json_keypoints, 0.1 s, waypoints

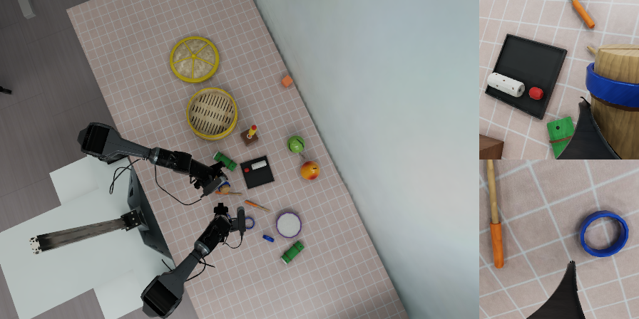R 299 -156 67, -4 1 -100, -39 -92 0, 62. L 362 -11 108, 39 -42 -81, -92 -23 -32, 38. Camera 407 -88 1199, 5 11 -99, 91 -42 0
{"right": {"points": [303.8, -157.7, 186.6, 315.1, -118.4, 66.5, 283.3, -194.3, 66.9]}, "left": {"points": [314.4, 39.7, 206.1, 335.2, -18.0, 99.0, 388.3, -4.6, 117.7]}}

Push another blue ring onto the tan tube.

{"right": {"points": [309.2, -162.6, 185.4, 325.9, -124.2, 65.5, 291.8, -199.7, 65.3]}, "left": {"points": [314.6, 38.1, 207.0, 337.4, -17.7, 100.0, 385.6, -5.9, 116.9]}}
